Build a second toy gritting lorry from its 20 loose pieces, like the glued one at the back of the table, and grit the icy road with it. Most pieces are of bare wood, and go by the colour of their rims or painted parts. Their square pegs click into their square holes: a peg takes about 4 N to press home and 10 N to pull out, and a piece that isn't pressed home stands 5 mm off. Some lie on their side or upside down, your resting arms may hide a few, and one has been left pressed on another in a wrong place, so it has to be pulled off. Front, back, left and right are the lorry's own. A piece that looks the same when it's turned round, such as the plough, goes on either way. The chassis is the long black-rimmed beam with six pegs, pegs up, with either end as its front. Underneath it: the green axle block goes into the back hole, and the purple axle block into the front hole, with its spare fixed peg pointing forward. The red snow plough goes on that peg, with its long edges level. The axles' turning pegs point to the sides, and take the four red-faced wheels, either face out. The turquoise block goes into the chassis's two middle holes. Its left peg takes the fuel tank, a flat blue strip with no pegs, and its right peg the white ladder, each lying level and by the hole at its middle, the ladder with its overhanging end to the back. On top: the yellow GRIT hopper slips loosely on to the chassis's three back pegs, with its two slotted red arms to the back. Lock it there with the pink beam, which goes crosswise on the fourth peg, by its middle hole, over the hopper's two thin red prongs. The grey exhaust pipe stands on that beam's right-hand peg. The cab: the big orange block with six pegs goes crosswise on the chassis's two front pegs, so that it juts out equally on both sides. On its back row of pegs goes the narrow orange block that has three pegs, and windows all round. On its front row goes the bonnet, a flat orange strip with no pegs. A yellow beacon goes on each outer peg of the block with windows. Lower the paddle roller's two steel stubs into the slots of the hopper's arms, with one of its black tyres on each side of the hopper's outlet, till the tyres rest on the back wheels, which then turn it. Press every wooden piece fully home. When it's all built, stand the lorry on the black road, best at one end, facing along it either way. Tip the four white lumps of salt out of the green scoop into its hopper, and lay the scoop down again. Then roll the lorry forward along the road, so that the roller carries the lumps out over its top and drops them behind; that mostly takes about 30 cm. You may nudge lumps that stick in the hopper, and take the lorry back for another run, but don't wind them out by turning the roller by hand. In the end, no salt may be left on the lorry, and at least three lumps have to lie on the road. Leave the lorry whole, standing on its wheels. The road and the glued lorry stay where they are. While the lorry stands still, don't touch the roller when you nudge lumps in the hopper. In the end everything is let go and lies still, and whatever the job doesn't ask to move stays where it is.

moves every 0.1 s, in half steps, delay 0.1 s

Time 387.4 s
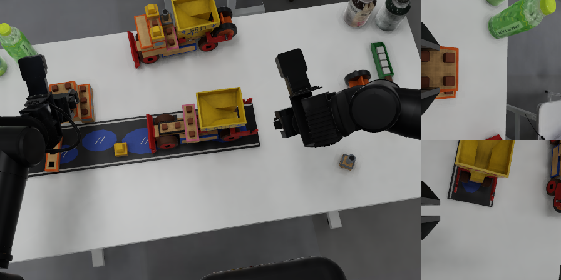C572 R540732340488594532594500535015e618648290 L411750363488577563598500518045e412686249

R542522491500482500500 L565478486500504500490
R542524489498482500500 L569480487
R544524489498482498500 L571480489
R544522491500482498500 L571484487e522530489
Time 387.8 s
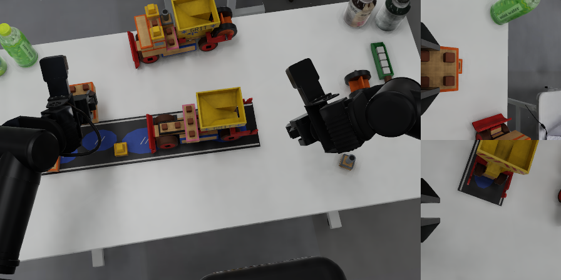C572 R547737337483594530587500549018e623647286 L425746360489577563599501517045e414689247

R544522491500484500500 L571484487e526530490
R542522489498482500500 L571484487
R542522489498482500500 L571484487502502498490
R542522491500484498505e522510475 L569484485
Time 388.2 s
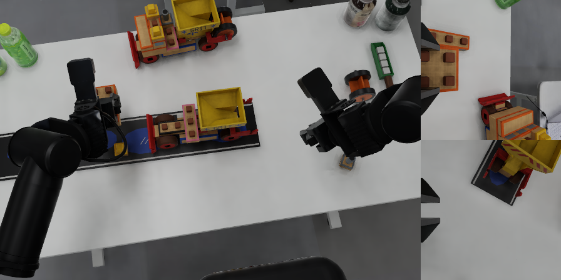C572 R555741336479594527580501561018e627647282 L439744357489577563599501516045e419694246

R542524489500482498505e522512475 L571482485
R537524484498482500500 L571484487502502500490
R541524486498484500500 L571484487
R543524487498482500500 L571484485
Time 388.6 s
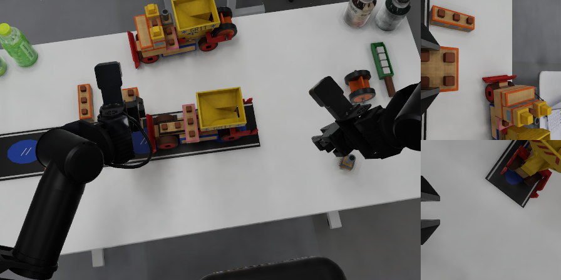C572 R562745334476594525571500571023e631648278 L452741354489576564599501516045e424698246

R543526485498482500500 L571484485500504498490
R541526484498484500500 L571492485
R541526484500484500500 L571498485
R541526484500482500500 L573502486
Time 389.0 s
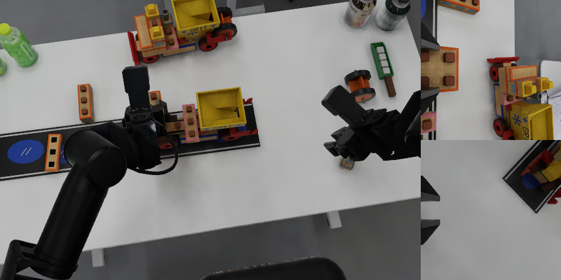C572 R569749332473594521561500579023e634648275 L464740351490577563599501514045e429701246

R544528481498482500505 L552514490
R545526483498482498505 L529524495
R543524487498484498500 L515526494
R526516492498492500500 L509516495
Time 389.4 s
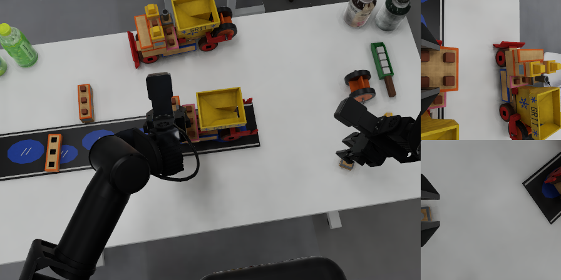C572 R577753330470594517549500587027e636649271 L474743350491576564599500514045e435703246

R522514491498496500500 L504506499
R521514493500492500500
R524514492500494500500 L498500502
R522512491498496500500
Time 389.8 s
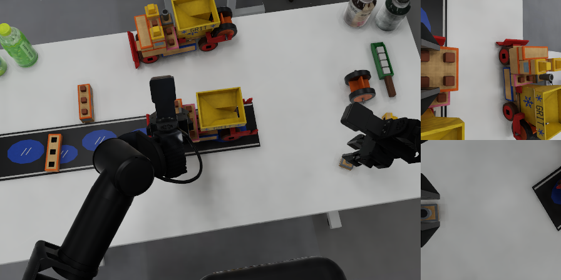C572 R581756329469594515543500590027e638649269 L475745349491577564599500514045e435704246

R519512493498494498500 L498500502
R519512495500494498500 L498502502
R517510493500496500500
R517510493498496500500 Le488494502
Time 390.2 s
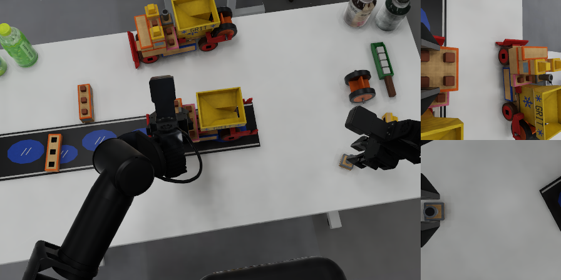C572 R583757328468594514539500592027e638649268 L475745349491576564599500514045e435704246

R511508496 Le489494502
R507504497 L496500501
R505502497
R503502496
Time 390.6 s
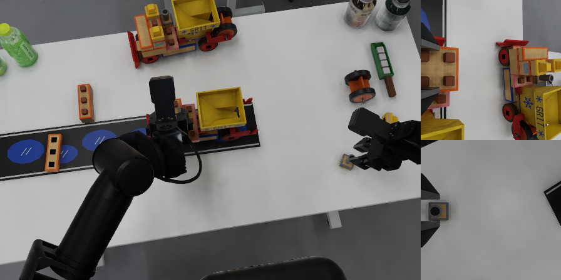C572 R584758328468594513538500593027e638649267 L474746349490576564599501514045e434703246

R502502498
R502502498
R504502499
R502502498
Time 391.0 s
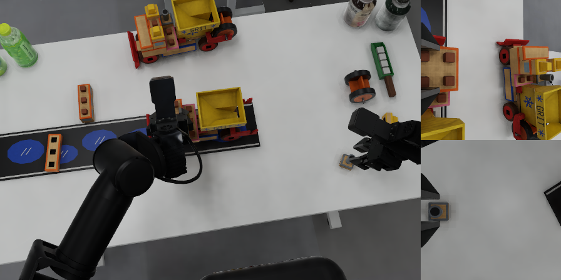C572 R584758327468594512538500593027e638649267 L474746349491576564599500514045e434703246

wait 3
L498502498
L497504493502502500490
L499508494
L501510494
L502508498
L502508498
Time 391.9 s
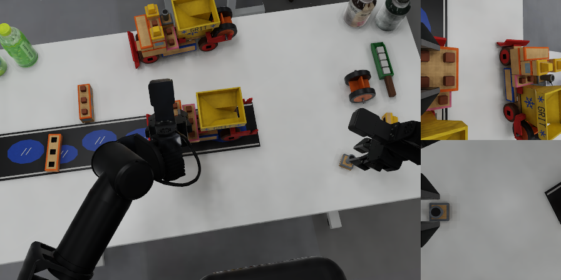C572 R584758327468594512538500593027e638649267 L474747349491576565599500513045e433703245

L502508498
L502506498
L502506498
L502506498
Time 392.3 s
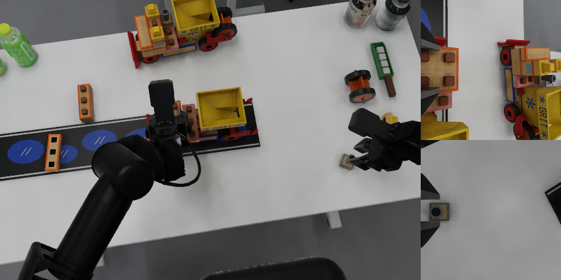C572 R584758327468594512538500593027e638649267 L474747349491576565599500513045e433703245

L503506496
L503506496
L502508498
L502508498
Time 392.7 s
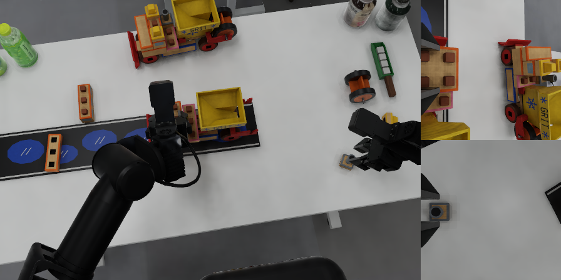C572 R585758327468594512538500593027e638649267 L474748349491576565599500513045e433704245

L500506498
L502504498
L502504498
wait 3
L502506498
L502512498
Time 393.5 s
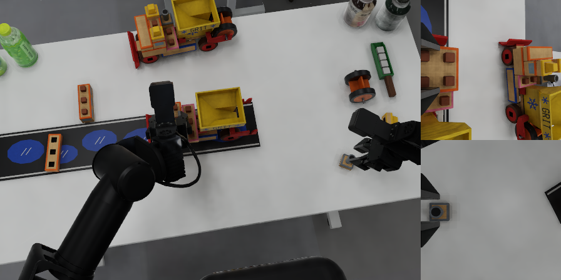C572 R585758327468594512538500593027e638649267 L474749349491576565599500513045e433704244

L501518496
L499524492498500502490
L494528489
L494528485493500503490
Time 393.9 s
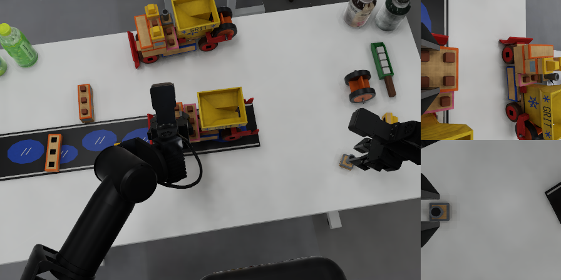C572 R585758327468594512538500593027e638649267 L475751349491575565599500513045e434704244

L494522487
L494522487
L495514491496500501490
L497504495
L496500497498500502490
L498494500
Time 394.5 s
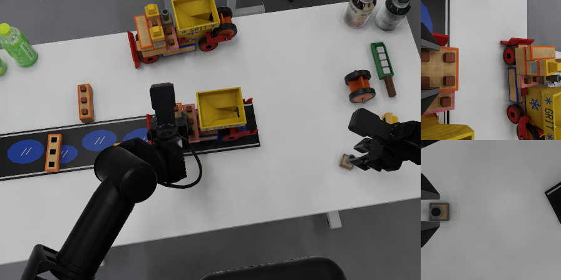C572 R585758327468594512538500593027e638649267 L474751349491576565599500514045e434704244

L500496498
hold
hold
hold
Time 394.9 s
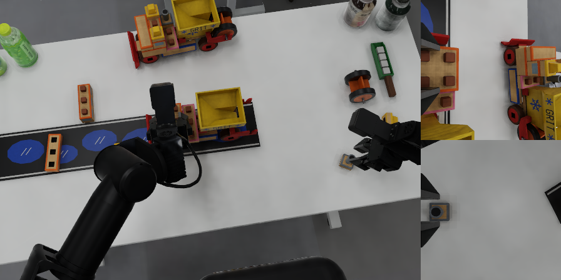C572 R585758327468594512538500593027e638649267 L474751348491576564599501514045e434704244

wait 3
R495518503 L500502500500500500514
R491536507 L500506500500500500511
R485540504 L500500498500500500509
R486538502 L499496494
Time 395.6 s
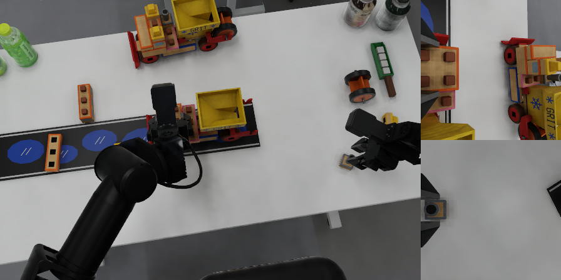C572 R583763329468594513538500592027e636651270 L474751348491576564599501513055e434704244

R488528502 L500484486
R492520501 L497480481
R494514501 L497478481
R494508499 L496490489
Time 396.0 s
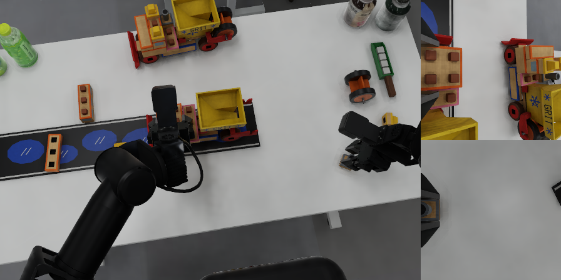C572 R582768329469594513538500592027e634653273 L475747345491576564599501513055e433704243

R496504499 L497492491
R496504499 L497490491
R496504499 L497490491
R496504499 L497490491
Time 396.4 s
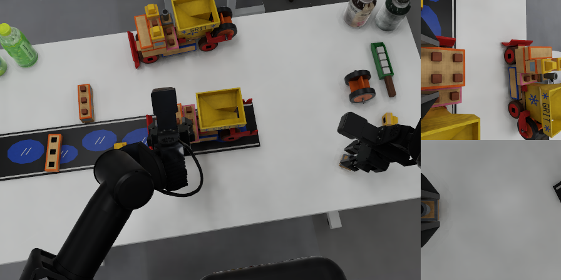C572 R582768329469594513538500592027e634654273 L475745343491576564599501513055e432705241

R496502499 L498490489
R494502499 L497490491
R494502499 L495494493
R496502499502500502472 L494498497
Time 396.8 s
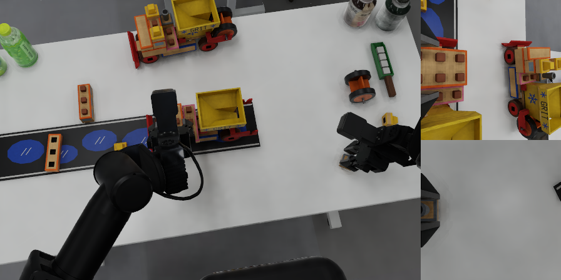C572 R582769329469594513538500592027e634654273 L476743341491576564599501513055e432705241

R498500500502500502472 L496502499
R500500500500500500482 L496502501
R500500500500500500483 L496502501
R498500500500500500483 L496502501
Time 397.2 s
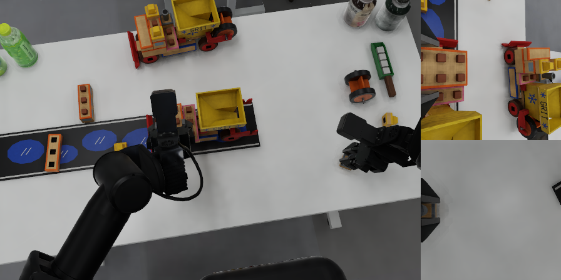C572 R581769329468594513538500592018e634654273 L475743341491576564599501513055e431705240

hold
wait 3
R483476503500498500490 L470494495494502499500
R468450507500494500490 L442490493488502498500
R457432517502492502490 L421480497490502500500
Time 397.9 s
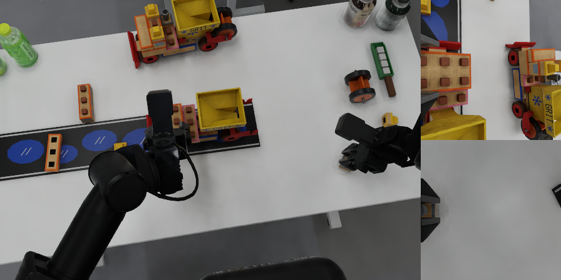C572 R579765328468594511536501593018e634653274 L470743340493579561599500512055e429704240

R473454518 L451484502
R471458517 L451500500494500501495
R463450514502496500490 L446514493488502498495
R448436522504492501490 L424516496486502500500
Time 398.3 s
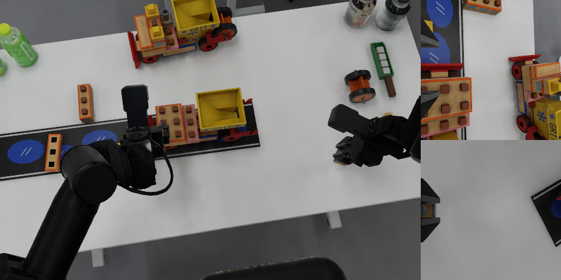C572 R573756331468594511534501594018e633650275 L459743339494583555599500510051e422700240

R465458515502494502490 L453506500492502501500
R461464518502494502490 L451508500494500501500
R450462518502492500490 L446518495490504498500
R433452524504490503490 L424522494486502502500
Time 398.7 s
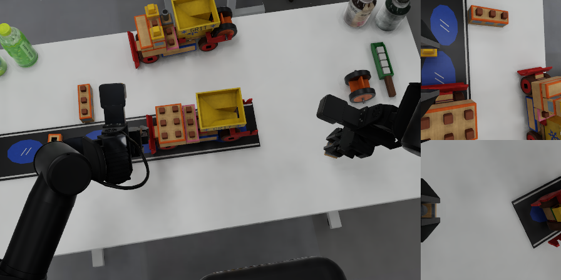C572 R564749333468594509530501595018e631648278 L448747337496587549600500508050e417696241

R459468516502494502490e487502516 L454508498492500501500
R459472516502494500490e483504517 L455508501494500501500
R445472515500492500490 L446518495490504498500
R430466521502490502490 L426522494486502500500
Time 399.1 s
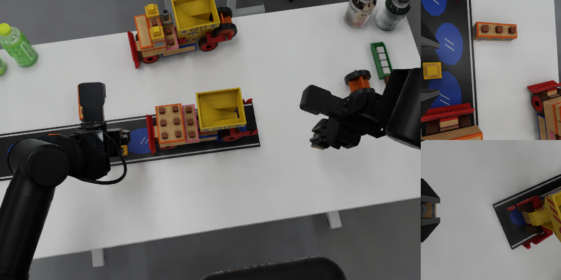C572 R554743335467594507525501597018e626647283 L438750336497590542600500507050e413692242

R457474517504494503490 L454510498492500501500
R459474518502494500490 L456510499492502501500
R446470518500492500490 L446520493488504500500
R429460525502490502490 L424520494488502502500
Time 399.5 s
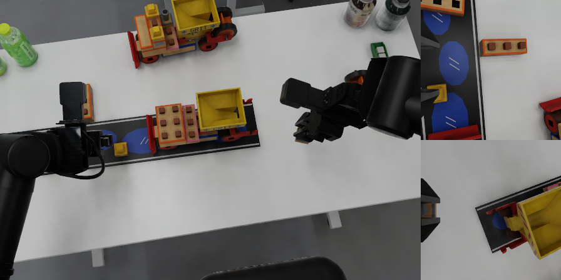C572 R546739337467594506521501598018e621646288 L429754335498593536600500505050e410688244

R459474518502494500490 L456510499494502501500
R459476518502494500490 L456510499492502501500
R446470518502494500490 L446518495488504498500
R429460523504490503490 L426518494488502502500
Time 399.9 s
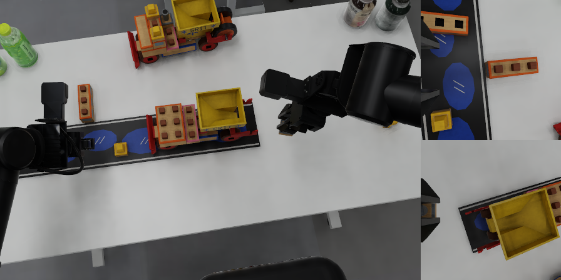C572 R535734340466594504515501599018e613645294 L416758334500596528600500503050e408682247

R457472517502494502490 L454510496491500503500
R459476518502494500490e471502516 L458510497492500501495
R446470518502494500490e458502519 L448518496488504498495e499462532
R428464517502490502490 L432520495486504500500e505458541
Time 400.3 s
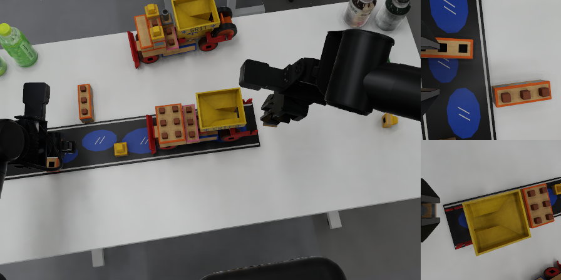C572 R525728343466594504510500600018e606643298 L406762332501598521600498502046e408677251

R457478513500494502490 L449508500491502503500
R457474517502494502490 L483498503
R444468519502492500490 L503496505
R430460521502490500490 L504498503
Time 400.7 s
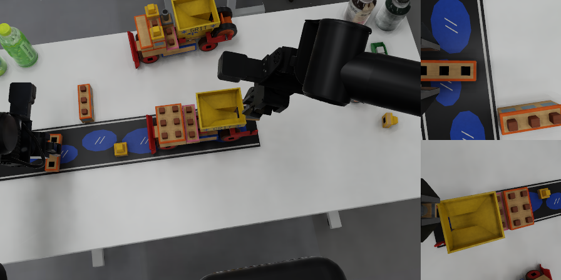C572 R515724345466594501504501600018e597642302 L399763332500599517600500501046e408673255

R457474517 L504498503
R459476518502496502490 L502498502
R446470518502492502490
R430462519502490502490
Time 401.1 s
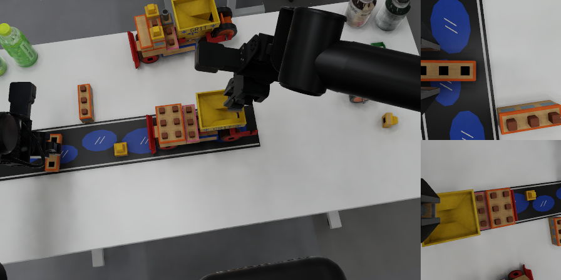C572 R505719348466594499499501600018e588640304 L399763332500598517600500501046e408673255

R457474515
R455492517502494500490
R440502521502492500490
R430504517500490500490
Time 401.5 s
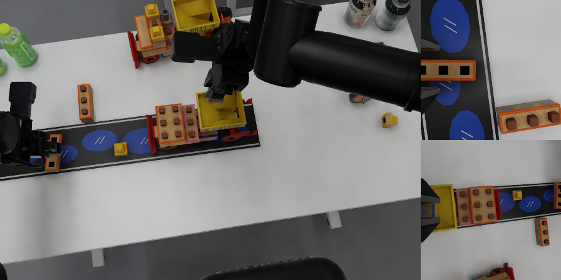C572 R494717352465594498494500600018e577640305 L400763332500598517600499501046e408673256

R445530513500492500490
R455550515502494500490e444548495 Le494490501
R460564508498494500490e445556491 Le494488501
R465566502495496503490 L490500500
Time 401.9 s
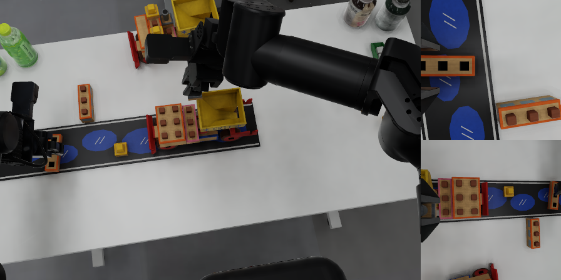C572 R484725355466594497489499599018e565646305 L400763332501599517600499500046e408673256

R481564505498496502490
R495560507
R495546503
R500536500
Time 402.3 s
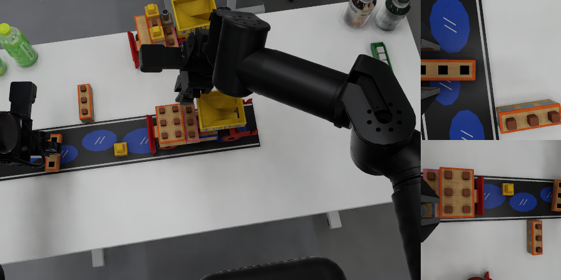C572 R481736356465594495487500599018e558653303 L400763332501598517600499501046e408672256

R504528501
R506524501
R504520501
R504518501
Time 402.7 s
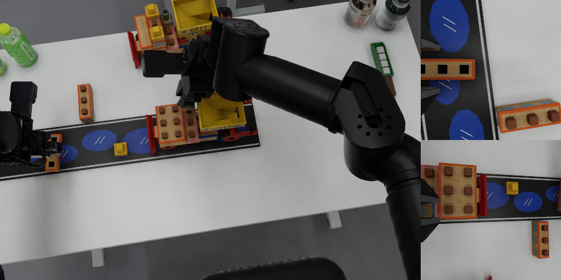C572 R482740356465594495487500599018e557656302 L400763332500598517600499501046e408672256

R502516502e501522494
R502514502e501522494
R497512495
R498510498
